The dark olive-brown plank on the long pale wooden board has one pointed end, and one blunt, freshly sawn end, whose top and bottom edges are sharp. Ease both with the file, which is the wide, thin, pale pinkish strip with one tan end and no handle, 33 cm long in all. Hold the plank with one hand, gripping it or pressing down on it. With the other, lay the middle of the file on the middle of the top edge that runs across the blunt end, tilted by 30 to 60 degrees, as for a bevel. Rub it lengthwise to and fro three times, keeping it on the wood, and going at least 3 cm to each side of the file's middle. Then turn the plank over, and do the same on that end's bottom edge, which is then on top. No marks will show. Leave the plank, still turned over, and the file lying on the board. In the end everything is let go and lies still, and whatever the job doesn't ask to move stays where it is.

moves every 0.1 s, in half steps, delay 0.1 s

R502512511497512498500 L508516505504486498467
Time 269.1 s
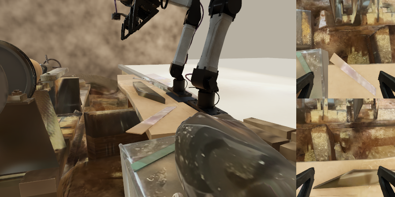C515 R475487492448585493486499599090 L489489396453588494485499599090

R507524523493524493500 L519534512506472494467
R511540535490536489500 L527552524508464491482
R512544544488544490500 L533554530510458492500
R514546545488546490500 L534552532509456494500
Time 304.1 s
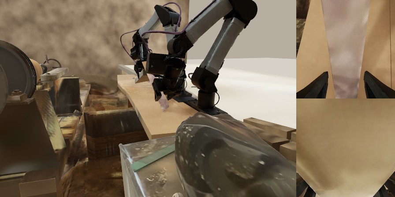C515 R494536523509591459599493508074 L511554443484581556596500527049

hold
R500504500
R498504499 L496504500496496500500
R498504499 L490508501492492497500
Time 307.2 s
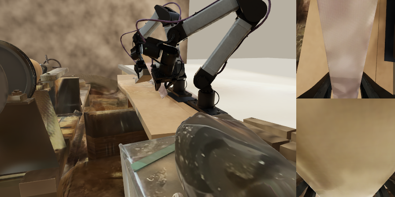C515 R494536523509590458599494508074 L510546456490585551596494527037

L459468531507498514490
L459470531507498514490
L460470529507498514490
R502496501 L463468524507498514490
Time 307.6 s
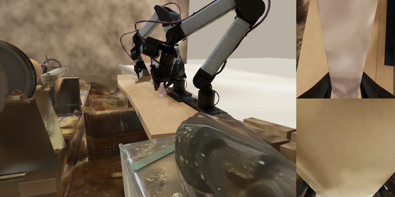C515 R494536523509591458599494508074 L509546458490585551596494528037

R503496499 L464468520507500514490
R503496499 L465468518507500514490
R503496499 L465468518507500514490
R504496500 L466468516507500514490
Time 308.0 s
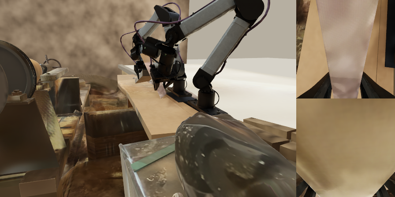C515 R494536523509591459600494508074 L509546459490585551596495528037

R503496499 L469470516507500514490
R503496499 L479478510507500512490
R503496499 L491490506504500505490
R503496499 L498496503
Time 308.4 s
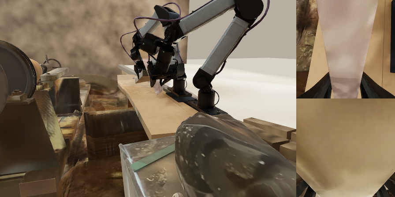C515 R494536523509591459599493508074 L505542461485583553596500528037

R503496499
hold
hold
hold
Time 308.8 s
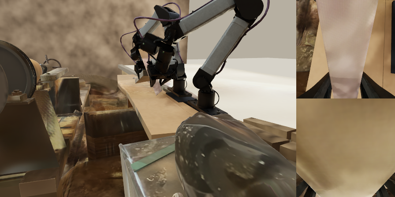C515 R494536522510590458599493508074 L504542461484583553596500528037

hold
hold
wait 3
L504502500492500497490
L507504500484498495490
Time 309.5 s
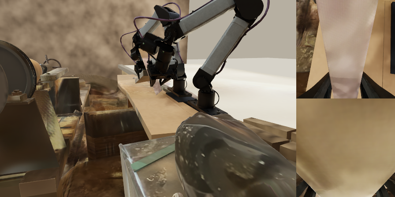C515 R494536522510590458599493508074 L505542461485583554596500528037

L514524474484500495508
L521546442487498494500
R498500503 L525562424489498495500
R498500503 L534562432491498492500
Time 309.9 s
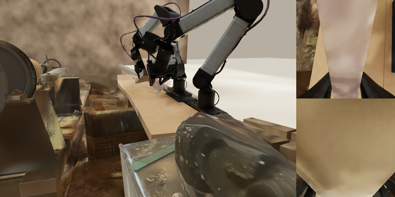C515 R494536522510590458599493508074 L504542458483584551596501529037

R498500503 L538552451494502491500
R498500503 L526528481496500491500
R498500503 L519514500498496489500
R498500503 L507486540496494488500
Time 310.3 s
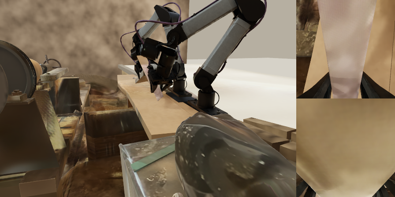C515 R494536522510590458599493508074 L505547452482585549595501532037

R496500502 L494462569495492490500
R496500502 L480440591494494494500
R496500502 L468436591493492496500
L473458561492490497500
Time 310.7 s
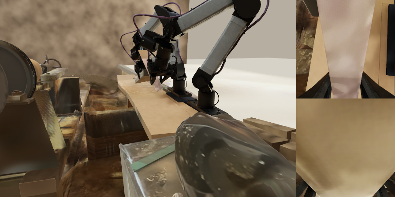C515 R494536523510590459599493508074 L504538466487585552596499527037

L480478535492490497500
L495508497491494499500
L502528475489498498500
L512548448488500500500
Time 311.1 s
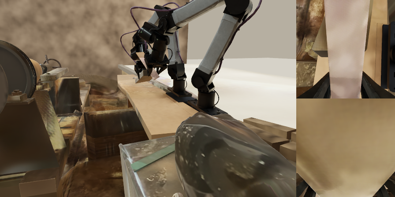C515 R494536523510591459599493508074 L502532474487584553596498527037

L523564427490502501500
L533576412490504501500
L539586406486504496500
L542590408484506495500
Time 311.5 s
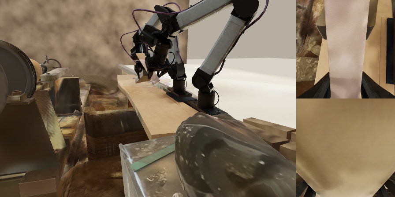C515 R494536523510591459599493508074 L502535467483582555596501528037

L545594408484504492500
L544580428482504491500
L542570441483502486500
L540560449484498485500
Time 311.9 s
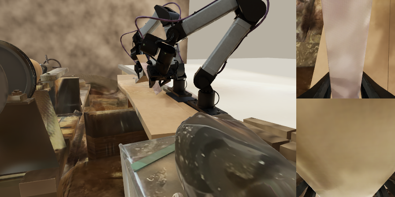C515 R494536523510591459599493508074 L503543456481582554595503530037

L534548465485494483500
L530536483487490480500
L514504526487490482500
L501478558487490482500
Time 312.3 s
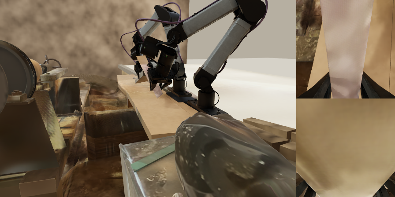C515 R494536523510591459599493508074 L505545454482583552595501532037

L488452582489494488500
L473440587490490494500
L478458560490490496500
R502498497 L484480532490490496500
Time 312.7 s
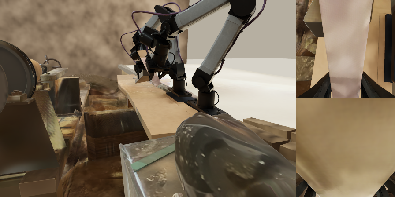C515 R494536523510591460599493508074 L503535471487584553597499526037

R502496497 L497512493489494498500
R502496497 L504530472489496498500
R500500496 L512548444488498500500
R500500496 L521566423488502500500
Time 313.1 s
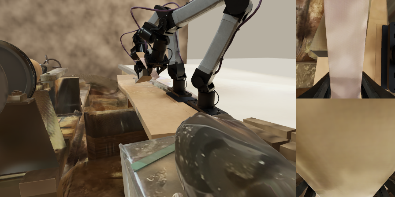C515 R494536523510591459599493508074 L502532475486583554597499526037

R502500497 L530580408487504499500
L539588406484504495500
L544594405484504492500
L548598403482502491500
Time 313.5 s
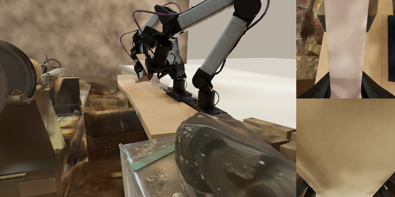C515 R494536523509591459599493508074 L502536465482581556596502527037

L546582425480504490500
L543572440481502488500
L540560449484498485500
L534548465485492483500
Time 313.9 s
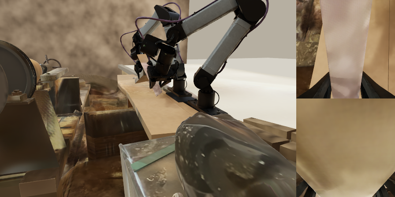C515 R494536523510590458599493509074 L504543455481582554596503529037

L528534482486488481500
L513502525486490484500
L500476559488490485500
L485450583489494491500
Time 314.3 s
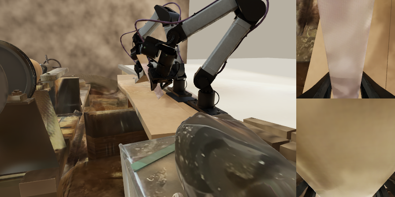C515 R494536523510590458599493509074 L505544457484584552595500531037

L473440587490492494500
L474458559490490496500
L483478534490490496500
L496510495489492498500
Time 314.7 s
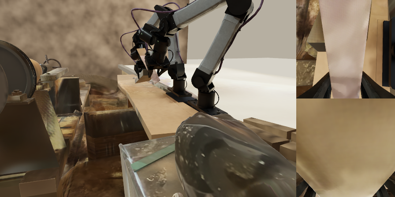C515 R494536523509591459599493508074 L502532474487584553597499526038

L506530473489498498500
L513550446488500500500
R502500497 L521566426488500500500
L530582408488500497500
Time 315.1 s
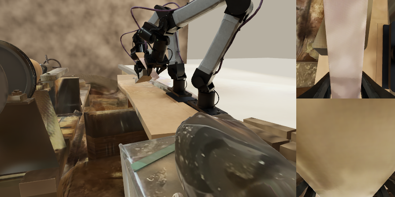C515 R494536523509591459599493508074 L501532473485583554596500527037

L531574425484502495500
L534576432482502491500
L535574434482502491500
L539580428481500488500
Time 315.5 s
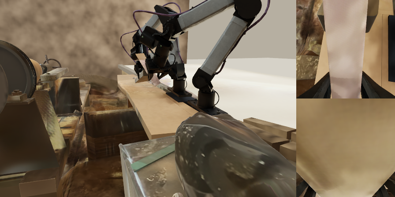C515 R494536523510591459599493508074 L502536465482581556596502528038

L541578429480498487500
L539570439480500487500
L541564448481500488500
L539558454483500486500
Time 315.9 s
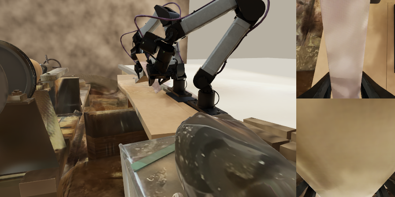C515 R494536523510590458599493508074 L503541458481581555596503529037

L540554459484500485500
L536550462485500486500
L538550463485500486500
L538552463486500484500
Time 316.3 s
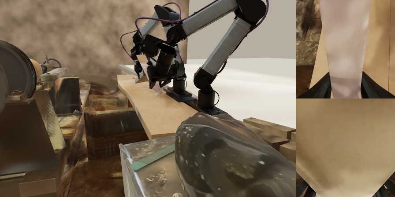C515 R494536523510590458599493508074 L504543455481582554595503530037

L538548467486500484500
L537544472488500485500
L537542479488500485500
L536540480488500485500
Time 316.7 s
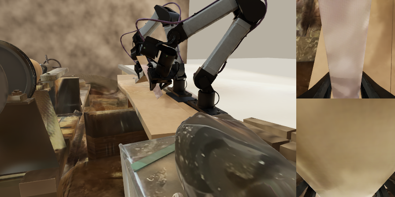C515 R494536523510590458599493508074 L504545453481583553595503530037

L535538482488500485500
L533538481488500485500
L531534482490500486500
L524524485490500489500
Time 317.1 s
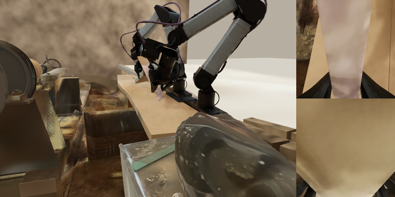C515 R494536523510590458599493508074 L506547452483584552595501530037

L514514490494500494500
L506506494
hold
hold
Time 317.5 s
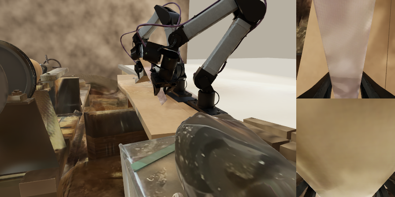C515 R494536523510590459599493508074 L509550450486586548596499529037

hold
L496498502
L496498502
L498498503
L498498503
L498496503
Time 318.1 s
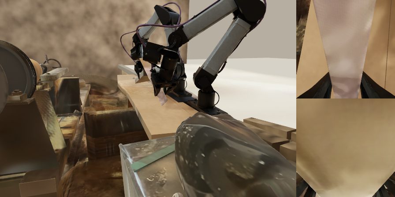C515 R494536523510590459599493508074 L509550450487587548596498530037

L498498503
L496498502
L498498503
L498498503
L498498503
L498498503
L498496503
L499496502
L499498502500500500490
L499498502
L499498502
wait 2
L514492485499506497490
L530486472499510494490
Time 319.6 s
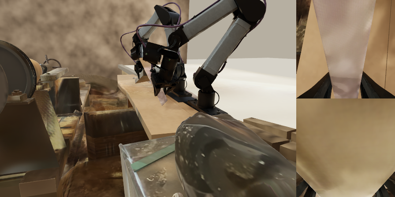C515 R494536523510590458599493508074 L509550450487586548595498530037

L537484445493514493490
L537478431488518497490
L527478443490518501490
L527486439487518499490
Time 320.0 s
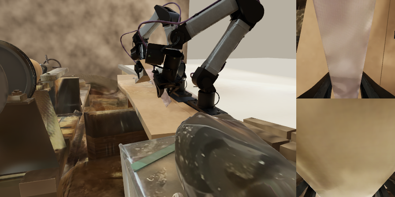C515 R494536523510590458599493508074 L512549441489589545595496532037

L527494432482518495490
L523496422480514494490
L523498415477512492490
L526500415475510491490
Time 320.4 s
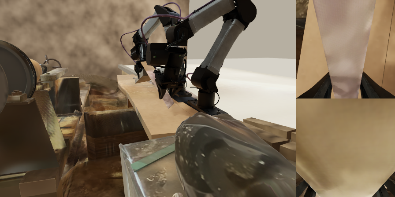C515 R494536523510590458599493508074 L513549429489592539595498531037

L529502414474508488490
L530502412474508486490
L531504411473506483490
L532504409473504483490
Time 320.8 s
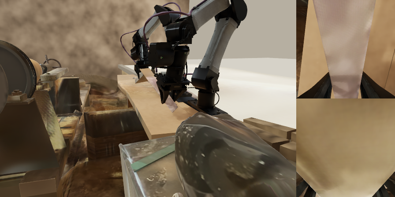C515 R494536523510590458599493508074 L515550413491596525594500535037

L529502436479506484490
L528502435477502483490
L527502427474498481490
L527502420472494480490
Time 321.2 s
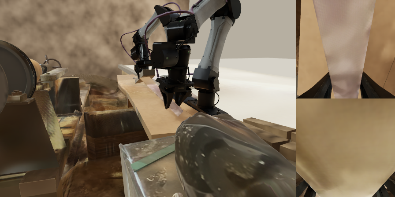C515 R494536523510590458599493508074 L517551404495599516593499537037

L528504411468492480490
L529506414468492480490
L530506424471494479490
L525512438474496481490
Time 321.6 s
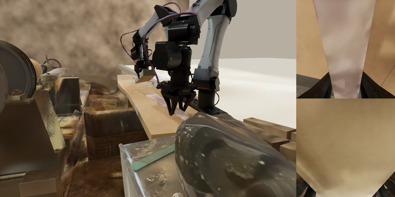C515 R494536523510590458599493508074 L520552391500600502590499544037

L521516452480498483490
L519520462485498486490
L521522475490498486490
L524524489494500487490
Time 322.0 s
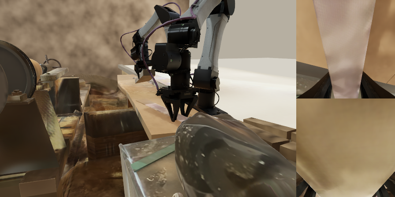C515 R494536523510590458599493508074 L521554384504600492589501546037

L524524499499502487490
L526524504501502487490
L525524506503502488490
L525524506503502488490
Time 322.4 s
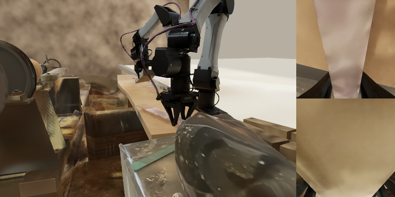C515 R494536523510590458599493508074 L521557383504599490588501547037

L525520506503502488490
L523514505503502488490
L523510505503502488490
L523508505503502488490
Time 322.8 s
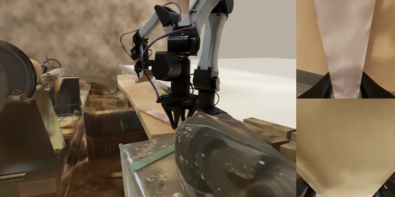C515 R494536523510590458599493508074 L521559382505599490588500547037

L523506508503502488490
L523506508503502488490
L522506510502502489490
L520504510504502490490
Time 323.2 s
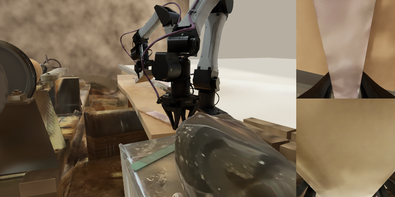C515 R494536523510590458599493508074 L522560382506599490588499547037

L513504509503502492490
L507500504
hold
hold
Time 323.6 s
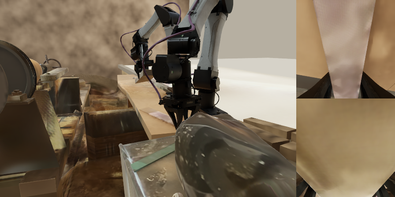C515 R494536523510590458599493508074 L524560383510599491589495546037

hold
hold
L498498499499500502530
L498498499499500502530
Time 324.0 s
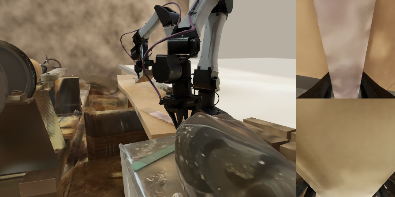C515 R494536523510590458599493508074 L524561383510599491589495546041

L498500499499500502520
hold
hold
hold
L501488506501498498514
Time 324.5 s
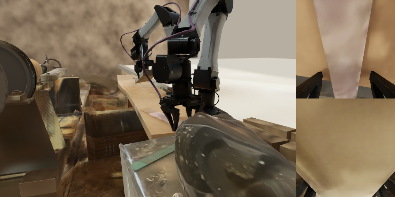C515 R494536523510590458599493508074 L524561384511599491589495546066

L506476513504498498514
L505456534510500499508
L498438548512504503500
L480436561515514514500
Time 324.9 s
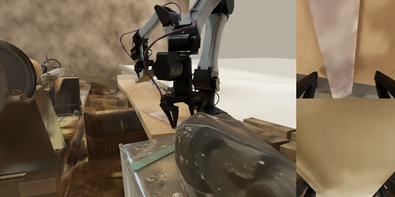C515 R494536523510590458599493508074 L525557386511599493589494545079

L471446574519522522500
L469458585524526525500
L467464588525530528500
L466468590526532531500
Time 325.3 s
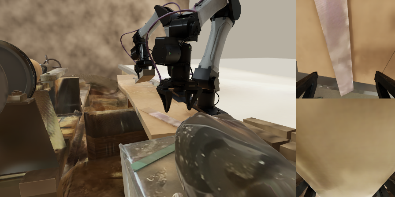C515 R494536523510590458599493508074 L520549396499600498594502534079

L467470593526534531500
L470474595528534530500
L474478597529534528500
L475480595529534528500
